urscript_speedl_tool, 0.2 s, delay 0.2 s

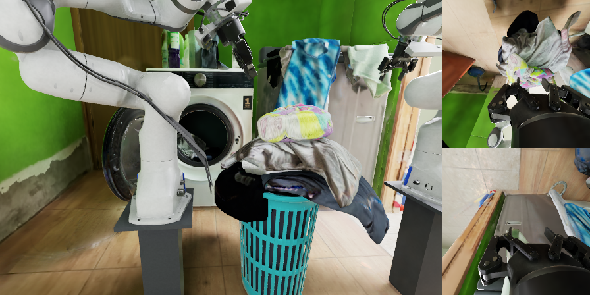R 760 -13 1144, -2 89 45, -100 1 -8, 87. L 94 -22 779, 47 88 -5, 0 6 100, 63. Camera 767, 0 25 97, 100 0 0

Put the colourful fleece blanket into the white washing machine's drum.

speedl(in_tool([0.000, 0.000, 0.000, 0.00, 0.00, 0.00]), a=5) # right
rq_move(0) # right
speedl(in_tool([-0.043, -0.036, 0.111, 0.15, -0.08, 0.43]), a=5) # left
rq_move(71) # left
